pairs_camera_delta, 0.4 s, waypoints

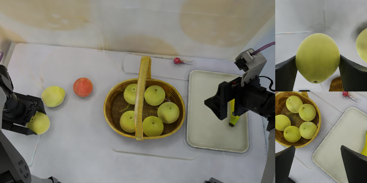R 223 10 676, -52 -36 77, 84 -38 39, 84. L -333 103 817, -4 43 90, 25 -87 43, 69. Camera 864, 2 -40 -92

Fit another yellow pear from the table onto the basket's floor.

R: position x=+0 y=+0 z=+0 rotation rx=-0.1 ry=+0.0 rz=+0.1 grip=+1 | L: position x=+150 y=-74 z=-49 rotation rx=+2.2 ry=-3.2 rz=-2.1 grip=-14
